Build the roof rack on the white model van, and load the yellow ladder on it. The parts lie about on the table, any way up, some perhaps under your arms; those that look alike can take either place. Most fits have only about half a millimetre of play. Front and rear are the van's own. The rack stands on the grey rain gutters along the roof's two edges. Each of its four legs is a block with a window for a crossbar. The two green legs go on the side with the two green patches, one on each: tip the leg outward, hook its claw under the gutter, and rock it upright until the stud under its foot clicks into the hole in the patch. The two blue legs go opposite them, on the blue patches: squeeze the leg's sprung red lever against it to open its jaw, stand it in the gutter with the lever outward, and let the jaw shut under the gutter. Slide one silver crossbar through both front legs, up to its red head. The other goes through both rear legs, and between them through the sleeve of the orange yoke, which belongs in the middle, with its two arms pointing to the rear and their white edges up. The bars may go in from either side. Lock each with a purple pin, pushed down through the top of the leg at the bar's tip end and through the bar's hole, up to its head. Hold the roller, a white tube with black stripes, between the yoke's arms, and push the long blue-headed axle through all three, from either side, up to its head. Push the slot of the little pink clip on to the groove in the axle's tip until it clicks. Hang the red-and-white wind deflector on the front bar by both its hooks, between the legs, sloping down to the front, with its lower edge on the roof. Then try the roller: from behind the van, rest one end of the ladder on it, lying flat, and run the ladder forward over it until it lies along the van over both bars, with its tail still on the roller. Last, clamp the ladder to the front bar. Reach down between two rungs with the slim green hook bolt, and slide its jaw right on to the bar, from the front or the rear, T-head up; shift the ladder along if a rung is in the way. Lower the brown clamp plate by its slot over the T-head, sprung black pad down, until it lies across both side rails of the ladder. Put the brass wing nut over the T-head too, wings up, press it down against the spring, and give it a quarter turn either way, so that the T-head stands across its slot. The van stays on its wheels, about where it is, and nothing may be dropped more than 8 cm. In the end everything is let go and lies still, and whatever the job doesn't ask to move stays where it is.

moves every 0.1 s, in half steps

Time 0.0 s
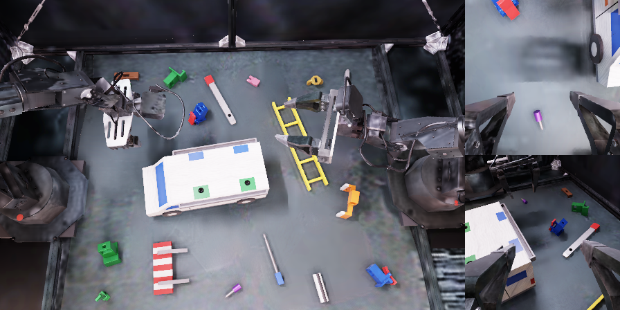C571 R528658325406520527528502596068 L448687332522597505497496600069

L500472500
L500444498
L496398499505502495500
L490372500513502491500
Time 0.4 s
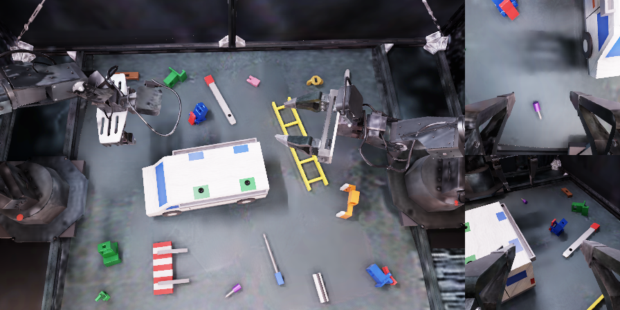C571 R528658325406520527528502596068 L446678331521598504498496600069

L479360495517504488500
L468362488522504485500
L462362487524504485500
L461362484525506483500
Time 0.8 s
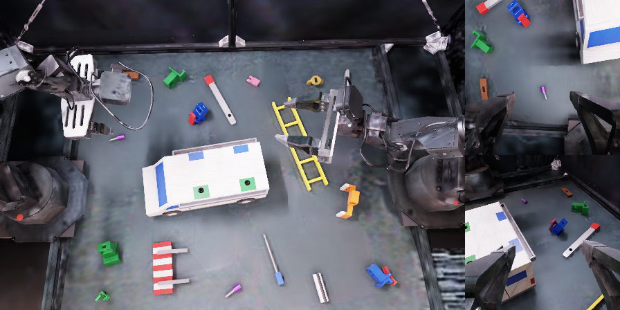C571 R528658325406520527528502596068 L440656328528595514500485599069

L458364486524506485500
L457364483524506485500
L457366483524506485500
L457366483524506485500
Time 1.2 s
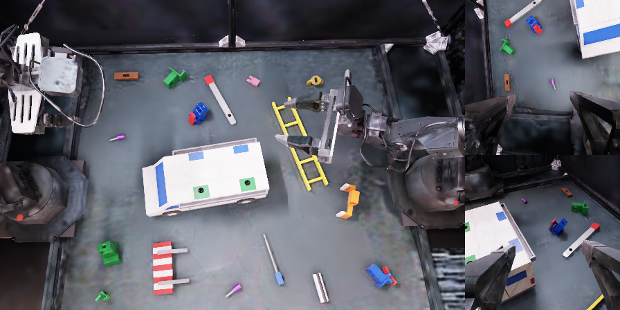C571 R528658325406520527528502596068 L432634325537590525502472596069

L471408491517504490500
L488454497508502494500
L500482502
L503488505
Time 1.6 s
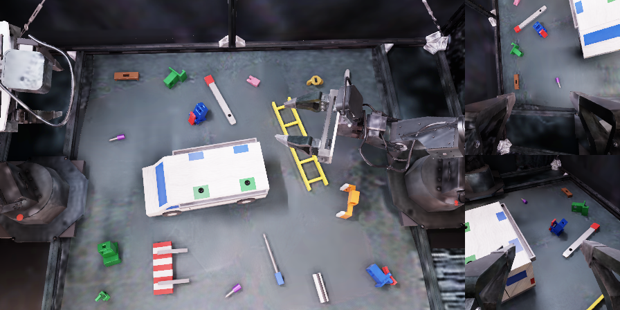C571 R528658325406520527528502596068 L430626324540587529503468595069

L503488505
L503488505
L501492504
L501496504
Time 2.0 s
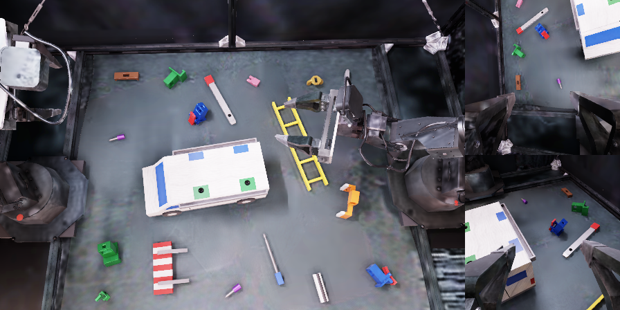C571 R528658325406520527528502596068 L430625324540587529502467594069

hold
hold
hold
R500474498
R501448496
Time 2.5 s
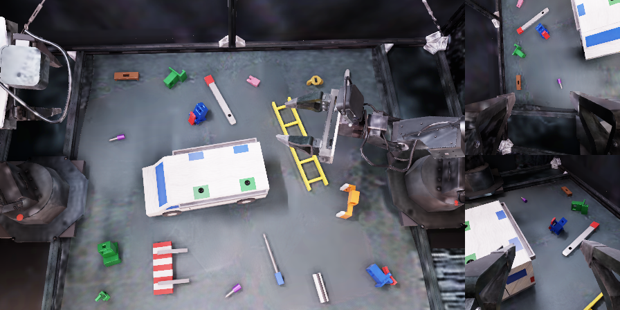C571 R529657325406522527529502596068 L430625324540587529502467594069

R501460469503494505500
R504486443504488507500
R504508433504488507500
R509526436503490505500
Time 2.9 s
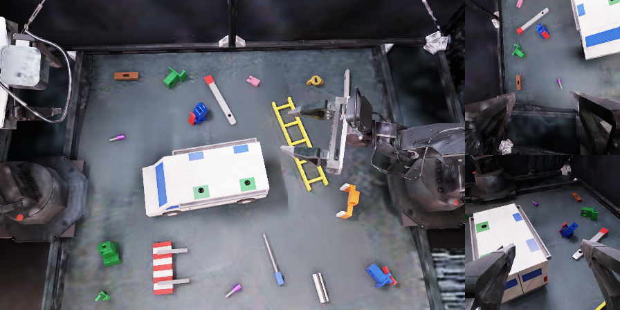C571 R530655316404518522523500597068 L430625324540587529502467594069

R511538437503490505500
R513544439503490503500
R508532459501492502500
R508528467501494502500
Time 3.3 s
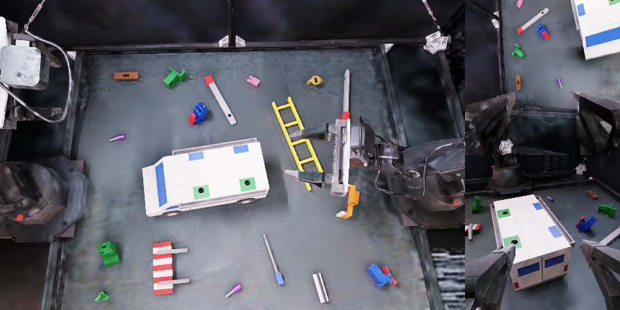C571 R531661307403515517517499599068 L430625324540587529502467594069

R507524473504496501500
R508524467504494501500
R507522473
R505518479
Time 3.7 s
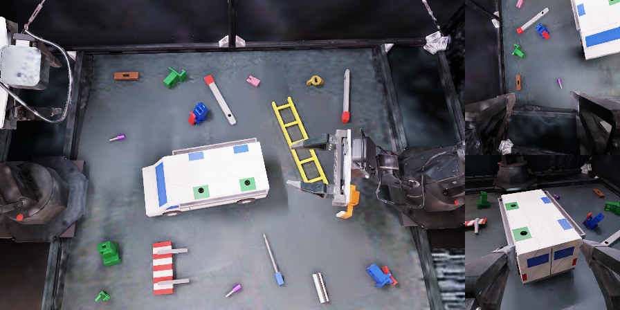C571 R532665303402514515515498599068 L430625324540587529502467594069

R504516483502496500500
R506514483
R505512487
R504512484500498502500
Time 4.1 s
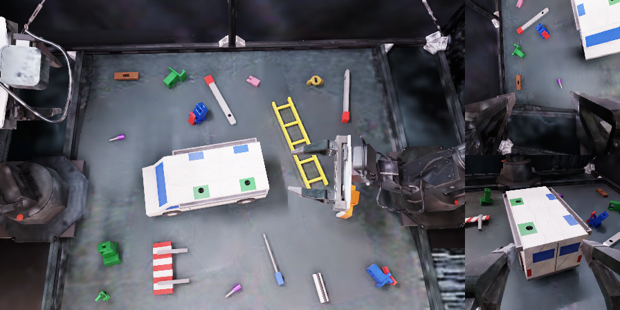C571 R533667300402514514513497599068 L430625324540587529502467594069

R504512483
R505508489
R503506495
hold
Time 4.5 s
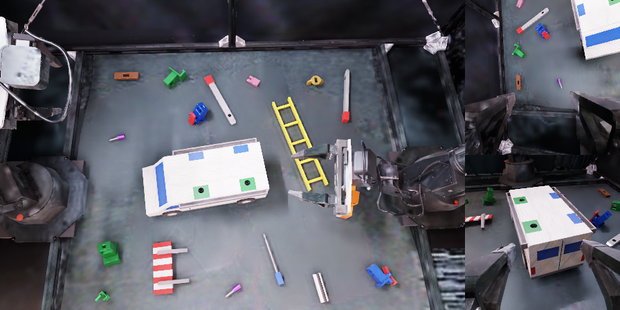C571 R533667299402513513513497599068 L430625324540587529502467594069

R502504499
R502504499
hold
hold
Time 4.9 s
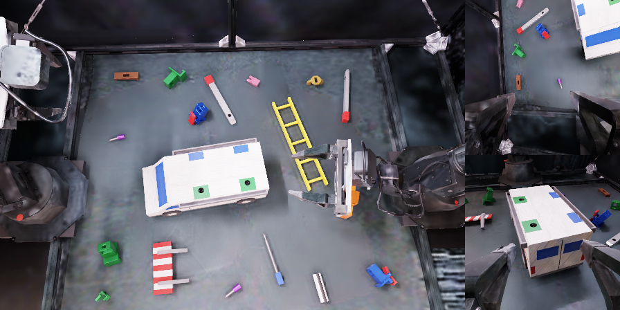C571 R533668299402513513513497599068 L430625324540587529502467594069

hold
hold
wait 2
R500486500 L501492486501506504483
R500474500 L503482470500512508483
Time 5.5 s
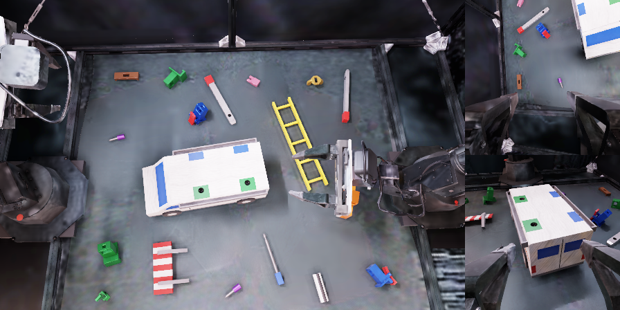C571 R534668298402513513513497599068 L430624324540587530502466594061

R498486500 L506506450501522515490
R496502499 L504534441502526517500
R496512499 L504552441502528517500
R496508499 L500562440502528519500
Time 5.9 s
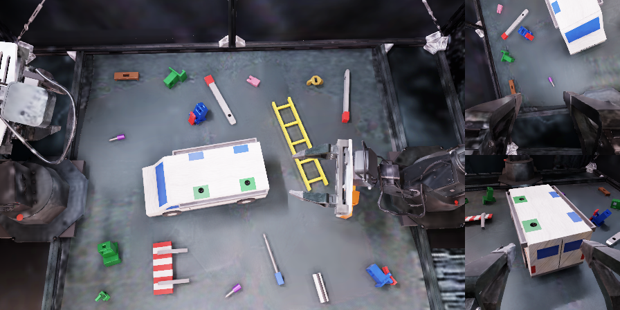C571 R534668299402514513513497599068 L432626315537589525519466592052

L498568442501526521500
L498566442503526521500
L498568442503528521500
L497568444505528522500
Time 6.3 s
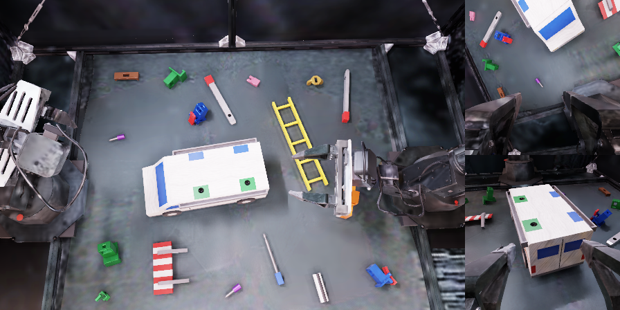C571 R534668298402513513513497599068 L432637303531593520539469587052

L499568446503526521500
L499568444503526521500
L499568444503526519500
L497566444503526519500
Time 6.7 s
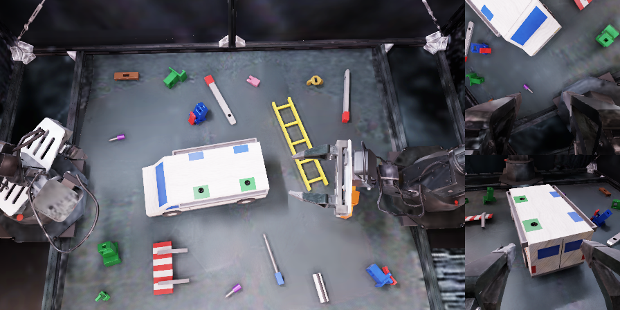C571 R533668298402513513513497599068 L433648293524596517555473579052

L497568444505528520500
L497568444505528520500
L497566446503526519500
L495564445503526519500
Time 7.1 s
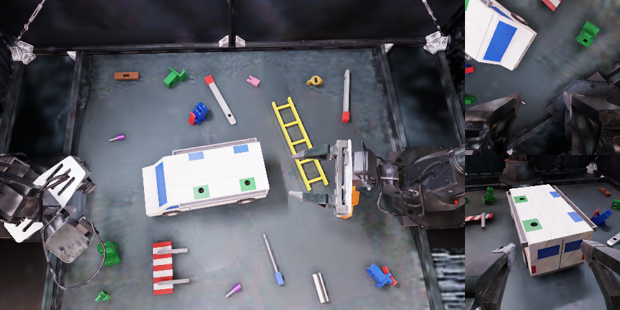C571 R533668298402513513513497599068 L434657284517597515569477569052

L495566445503526519500
L495566445503526519500
L495566445503526519500
L494564447503528519500
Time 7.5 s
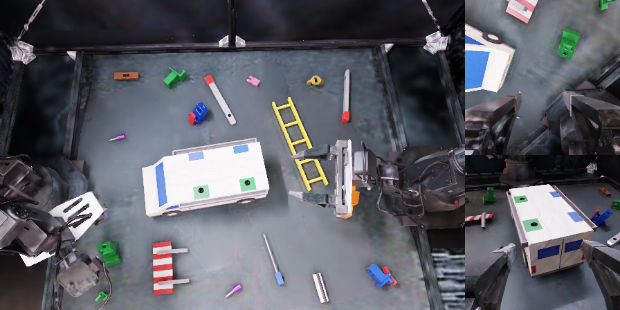C571 R533668298402513513513497599068 L434668272508599514582485556052

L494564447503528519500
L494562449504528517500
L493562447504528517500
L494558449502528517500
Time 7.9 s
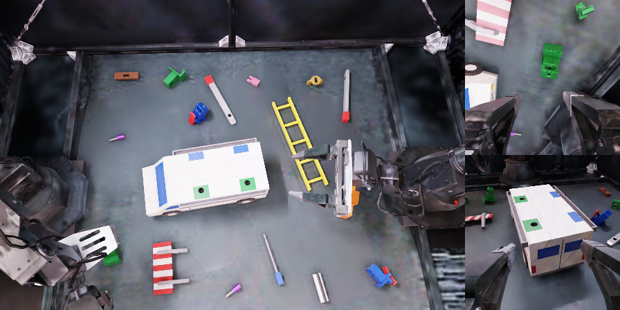C571 R533668298402513513513497599068 L434679263500599516591494541052

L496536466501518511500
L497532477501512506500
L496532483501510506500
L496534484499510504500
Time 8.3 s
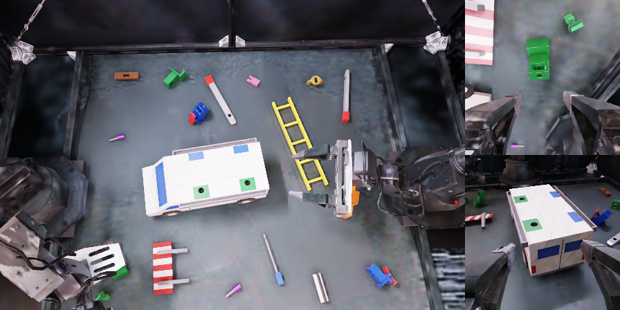C571 R533668298402513513513497599068 L435686259496599517594498535052

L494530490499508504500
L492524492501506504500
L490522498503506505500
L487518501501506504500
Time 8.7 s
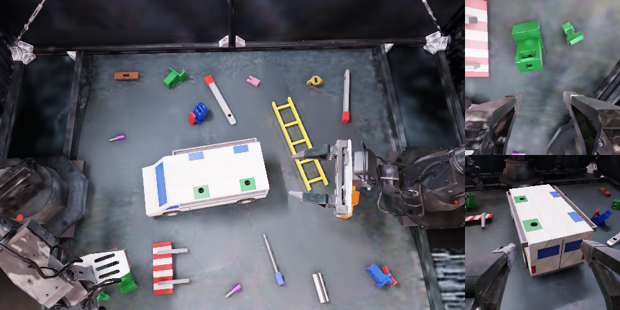C571 R533668298402513513513497599068 L435690256495598517595499532052

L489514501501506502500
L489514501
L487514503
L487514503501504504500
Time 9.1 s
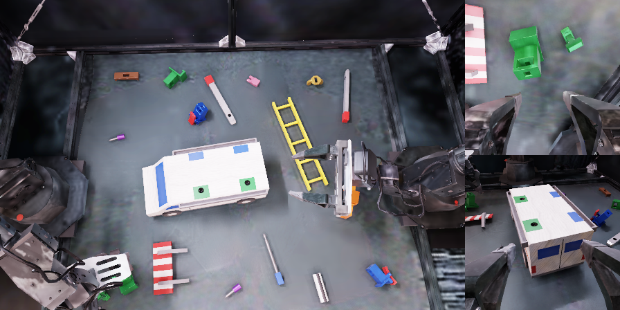C571 R533668298402513513513497599068 L436692255495599516595500531052

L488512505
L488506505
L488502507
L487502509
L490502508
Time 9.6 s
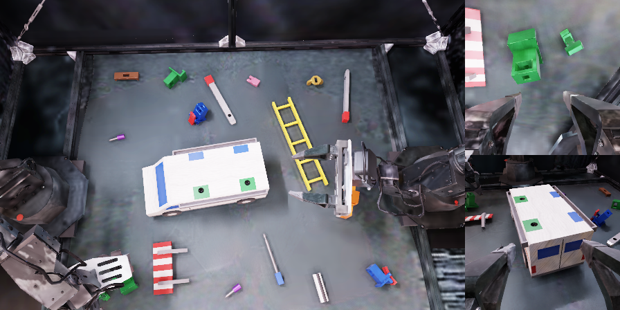C571 R533668298402513513513497599068 L435693255494598516595501530052

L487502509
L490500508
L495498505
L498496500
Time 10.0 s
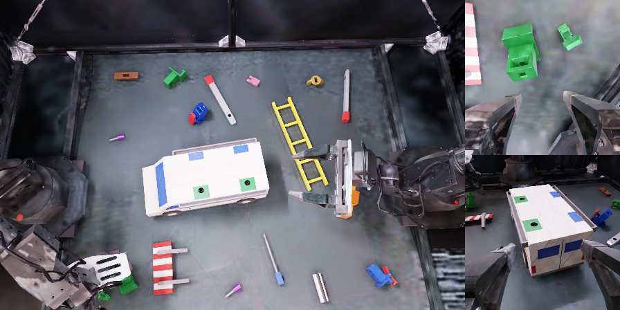C571 R533668298402513513513497599068 L434694256493598517595501530052

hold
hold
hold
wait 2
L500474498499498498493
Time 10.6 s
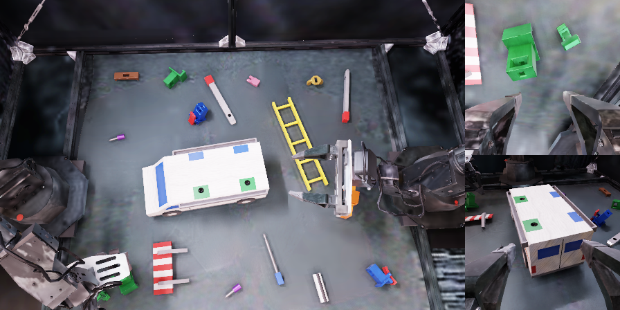C571 R533668298402513513513497599068 L434693256493598517595501530050

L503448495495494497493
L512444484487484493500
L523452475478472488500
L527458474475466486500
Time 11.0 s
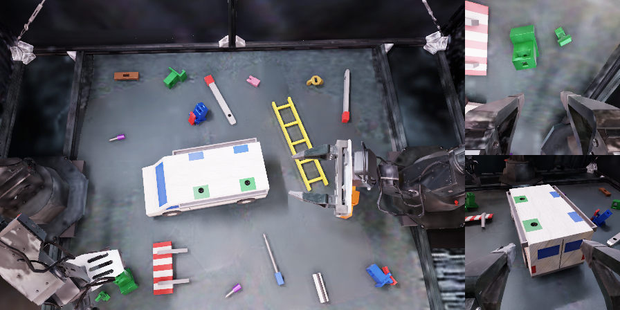C571 R533668298402513513513497599068 L434686254495599509592501538045

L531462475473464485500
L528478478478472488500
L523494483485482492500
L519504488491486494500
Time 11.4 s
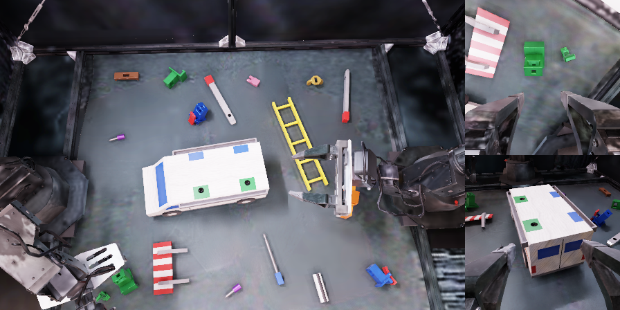C571 R533668298402513513513497599068 L437683251501600498586500550045

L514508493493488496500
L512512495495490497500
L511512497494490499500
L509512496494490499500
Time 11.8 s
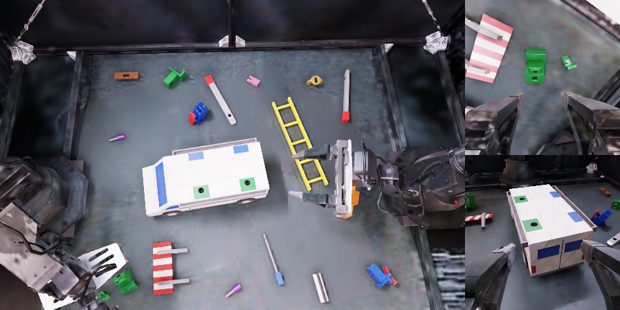C571 R533668298402513513513497599068 L438684250503600494584501554045

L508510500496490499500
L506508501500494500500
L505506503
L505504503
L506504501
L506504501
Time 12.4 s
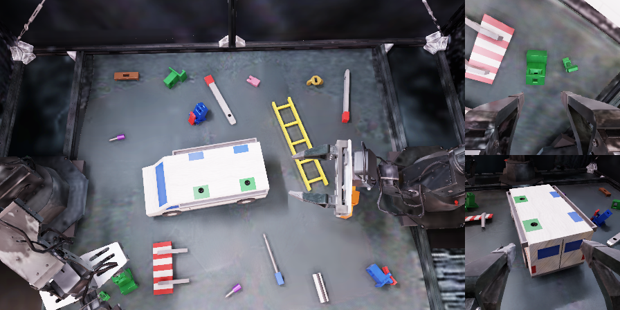C571 R533668298402513513513497599068 L439685249504600493583501555045

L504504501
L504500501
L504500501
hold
